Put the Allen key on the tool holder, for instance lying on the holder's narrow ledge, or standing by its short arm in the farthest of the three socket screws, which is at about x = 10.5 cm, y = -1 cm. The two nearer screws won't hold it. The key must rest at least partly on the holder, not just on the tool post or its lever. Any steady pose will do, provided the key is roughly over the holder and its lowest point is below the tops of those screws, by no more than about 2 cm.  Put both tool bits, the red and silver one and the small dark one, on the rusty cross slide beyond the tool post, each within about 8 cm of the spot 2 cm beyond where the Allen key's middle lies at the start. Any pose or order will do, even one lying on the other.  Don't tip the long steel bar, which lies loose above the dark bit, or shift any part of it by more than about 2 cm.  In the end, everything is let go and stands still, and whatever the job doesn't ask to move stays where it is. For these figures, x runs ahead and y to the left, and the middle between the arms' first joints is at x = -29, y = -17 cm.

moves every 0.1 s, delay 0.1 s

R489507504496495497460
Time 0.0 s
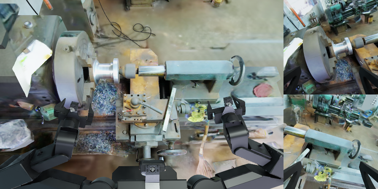C564 R589688336499538592595472513099e654697264 L439684332499534594595529490099e376698258

R477514508492490494460
R468518512489488494460
R464522514488487493460
R464524513487486492467e488484528
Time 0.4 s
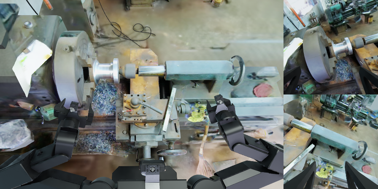C564 R579693339490549587589466530034e651695272 L439684332499534594595529490100e376698258

R466525512486486492482e488481525
R468518511489487492500
R465519511489487493500
R464521509488487492500
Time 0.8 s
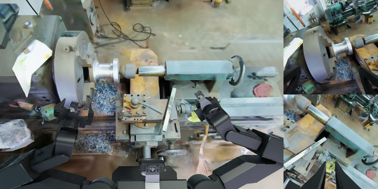C564 R567701342481563575579464550015e647690281 L439684332499534594595529490099e376698258

R465523508487487492500e479479530
R466524509487487492500e477476527
R469520509489488490500
R465520508488487492500
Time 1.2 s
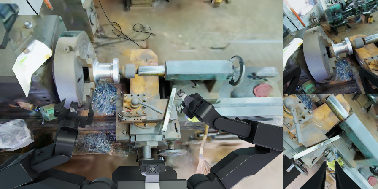C564 R554710344477578559563466570015e639684293 L439684332499534594595529490099e376698258

R464523506487487491500
R466524506487488491500e466479529
R465526505487488492500e463475527
R468521506489488490500
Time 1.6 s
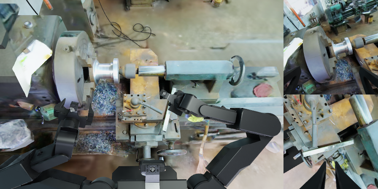C564 R540719345477589539544474586015e627679306 L439684332499534594595529490099e376698258

R465521505489488491500
R464524504488488491500e453486528
R464529502487488491500e450486526
R466526505490488490500
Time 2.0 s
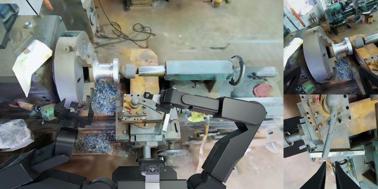C564 R526728345483597519524485596015e611674316 L439684332499534594595529490099e376698258

R462523504489488492500
R460528503488488492500e440497523
R459533502488488491500e434498520
R461530506492488488500
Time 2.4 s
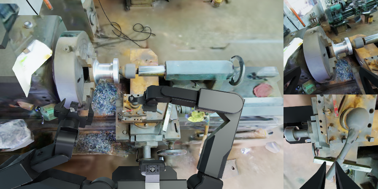C564 R511738344492600501503500600015e589673325 L439684332499534594595529490099e376698258

R457525508493488489500
R460525509495491489500e429506508
R464523511498492490500e431501500
R474513514503494490500
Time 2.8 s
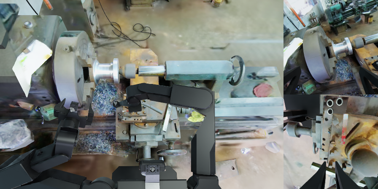C564 R496748345509599491486510598015e564675330 L439684332499534594595529490099e376698258

R477506514504496492500
R482506510503496493500e459498491
R489506506502498496500e476501495 Le500500500
R497503504502499497500e494505501 Le500500500
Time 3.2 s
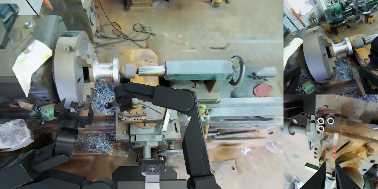C564 R487751348519598495479509597015e547675328 L439684332499534594595529490099e376698258

R494501505502498498500
R496504505
R497504504
R498503499
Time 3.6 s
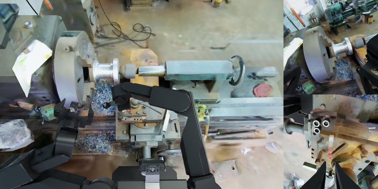C564 R486751350521598497479507597015e544676328 L439684332499534594595529490099e376698258

R499503500
R499503499
R499503499
R500503499
R500503500
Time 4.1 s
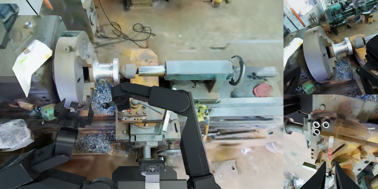C564 R486751349521598498478507597015e543677328 L439684332499534594595529490099e376698258

hold
hold
hold
hold
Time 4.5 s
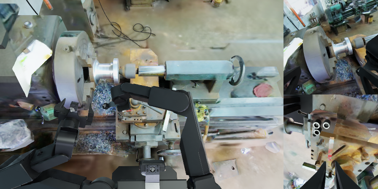C564 R486752349522598498478507597015e543677328 L439684332499534594595529490099e376698258

hold
R501503499499499500500
R502507498
R503510499e495499498
R503511498e493497497
R503509499
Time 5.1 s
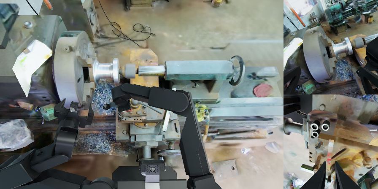C564 R487756350523597497478508597015e543678328 L439684332499534594595529490099e376698258

R500505497
R500502497
R500501497
R500500497
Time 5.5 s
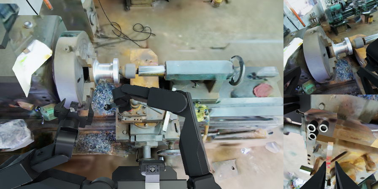C564 R487757350522597497478508597015e542678328 L439684332499534594595529490099e376698258

R500500497
R500500497
R500500497
hold
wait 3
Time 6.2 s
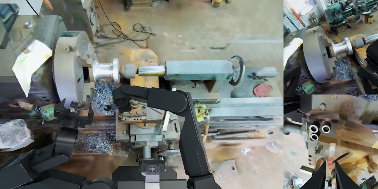C564 R487758349522597497477508597015e542678328 L439684332499534594595529490099e376698258

hold
R501502500
R501504500
R501506501
R502507501
R501508500
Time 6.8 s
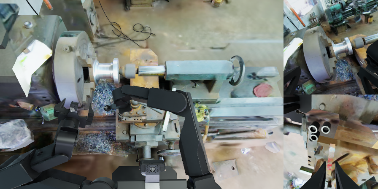C564 R487758349522598497477508597015e542678328 L439684332499534594595529490099e376698258

R501508499
R501505500
R501503500
R501502500
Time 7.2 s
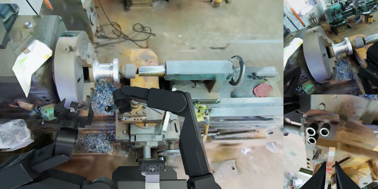C564 R487760349522597497477508597015e541679328 L439684332499534594595529490099e376698258

R501502500
R501502500
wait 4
R500502500499499500485
R501501500499499500485
R500502500499500500494
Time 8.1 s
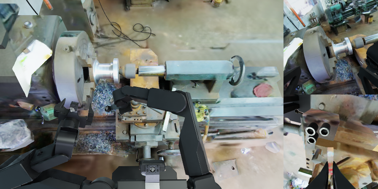C564 R487760349522597498476508597007e541679328 L439684332499534594595529490099e376698258

R500501500499501500494
R500501500499501500494
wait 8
R496493500499501502494
R492484500499501504494
R485477504498502509494
R480472510499503512494
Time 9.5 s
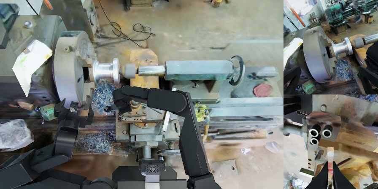C564 R485759348519598495475510596007e542679328 L439684332499534594595529490099e376698258

R478467523502506515494
R486474520502505510494e505494499 Le500500500
R487472526503506510494
R495476540507507510494
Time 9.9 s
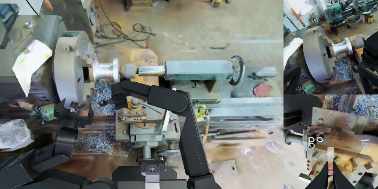C564 R478752352506600494478507597007e542679328 L439684332499534594595529490099e376698258

R503478557510510510494
R520492560509511507493
R531503559508511505494
R538517551505510503494
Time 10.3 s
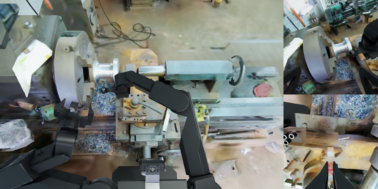C564 R479748369495600506486494599007e544680329 L439684332499534594595529490099e376698258

R539523546504510502494
R538526542504509502494
R539528541505509502494
R539531538504509502494
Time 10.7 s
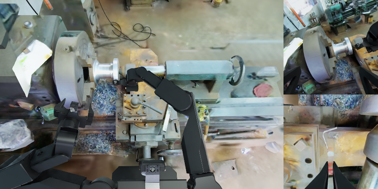C564 R492759385493599512496488599007e549688333 L439684332499534594595529490099e376698258

R539533535504509501494e516530508
R536538530504509501494e515533507
R529541522501508504494
R525540516502506500494
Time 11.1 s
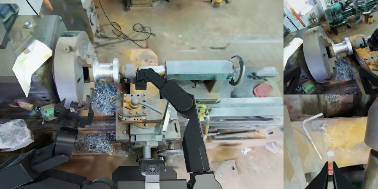C564 R504776396493598517504483598007e553700335 L439684332499534594595529490099e376698258

R521539513502507499494
R515534509502506500494
R513528510502506500494
R508519510502505500494
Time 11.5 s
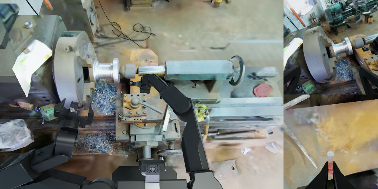C564 R511793399494598519511482598007e553710336 L439684332499534594595529490099e376698258

R506515511503506500494e497518499
R501512507502504501494e498515499
R497510502500504504494
R500505505
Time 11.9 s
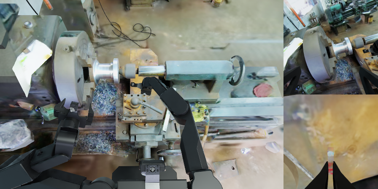C564 R513801401495598521516480597007e552717336 L439684332499534594595529490099e376698258

R500502505
R500500504
R500500503
hold
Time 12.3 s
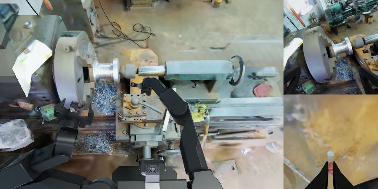C564 R513802402494597522517479596007e551718335 L439684332499534594595529490099e376698258

hold
hold
hold
R501500501500500500527
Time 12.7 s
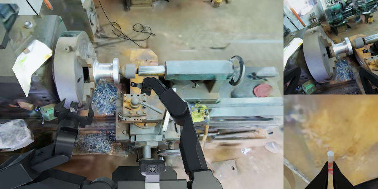C564 R513802402494597522518479596007e551719335 L439684332499534594595529490099e376698258

R501500500500500500527
R500499500500500499521
R500497501
R499496502
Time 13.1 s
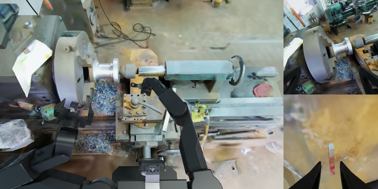C564 R513803402494597522518479596032e551719335 L439684332499534594595529490099e376698258

R499496502
R500497501
R500498501
R500498501
R500492501
R500486501
R501483498499496505500
R503485494497494509500
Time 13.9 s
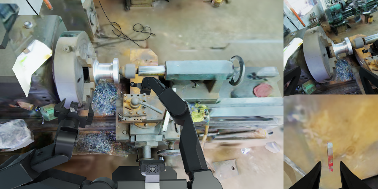C564 R512800402495597523515478596032e551717335 L439684332499534594595529490099e376698258

R513493492495492510500
R512497491495490512500
R511500490496489512500
R512501490496489512500
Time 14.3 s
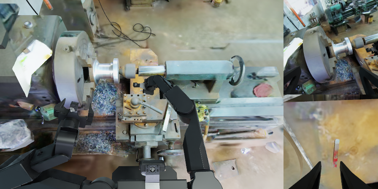C564 R513797398477596515504486599032e559714337 L439684332499534594595529490099e376698258

R514501492496490511500
R514502495497493509500
R515503499498495506500
R515504498498496505500
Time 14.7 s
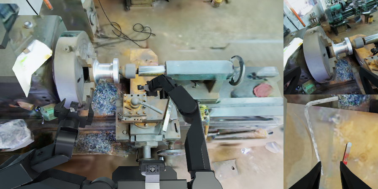C564 R514797393460592505489490599032e562714337 L439684332499534594595529490099e376698258

R513504499498496505500
R511505496497495506500
R511505499498497505500
R506506498499499502500e502507500
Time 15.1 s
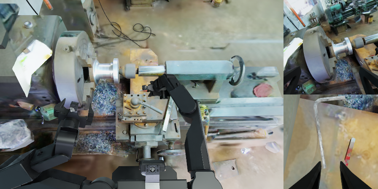C564 R518797393452588499482491598032e562715337 L439684332499534594595529490099e376698258

R501506496
R497504496
R499503496
R500503497
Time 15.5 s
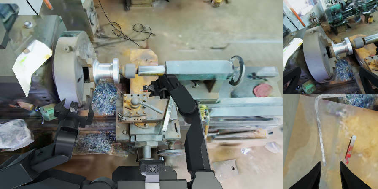C564 R519798393452588499481491598032e562715337 L439684332499534594595529490099e376698258

R501503497
R499504497
R501503498
R502501500
R502499501
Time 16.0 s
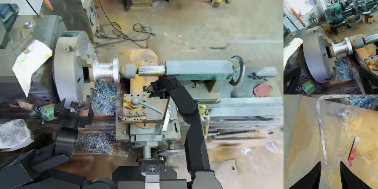C564 R518799392452587498481492598032e562716337 L439684332499534594595529490099e376698258

R502499501
hold
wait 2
R500502501
R500505501500499501500
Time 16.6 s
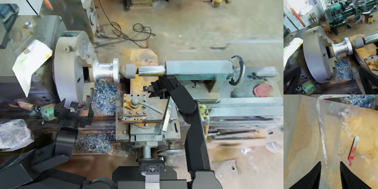C564 R518799392451587498481492598032e562716337 L439684332499534594595529490099e376698258

R500508500
R501511501
R495510498
R494510498500498499500
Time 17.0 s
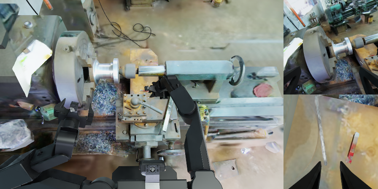C564 R520801393450586498482492598032e560718336 L439684332499534594595529490099e376698258

R496509499
R497510500
R497507500
R497504499e497505499
